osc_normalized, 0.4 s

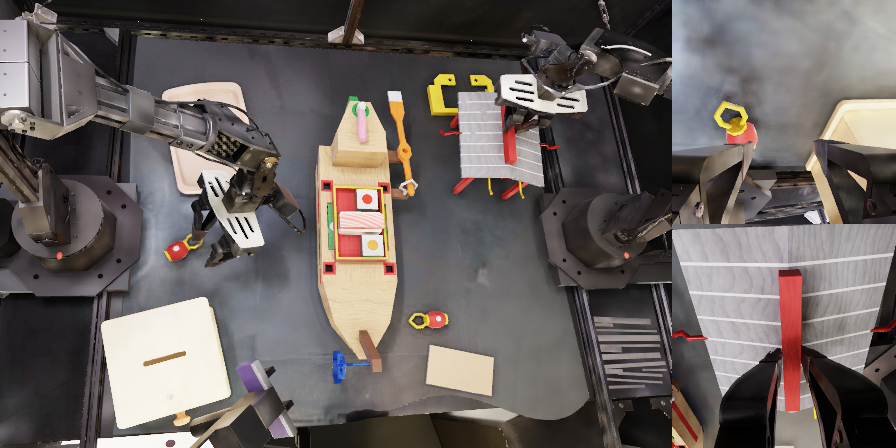R 171 -271 138, 1 2 -100, -10 -100 -2, 14. L -37 261 63, -40 36 -84, -88 -42 24, 44. Camera -255 197 861, 31 -18 -93, -4 -98 18

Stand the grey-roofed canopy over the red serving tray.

[-0.002, 0.000, 0.001, 0.000, 0.000, 0.000, 1.00, 0.061, 0.062, -0.012, 0.101, -0.125, 0.108, -0.69]
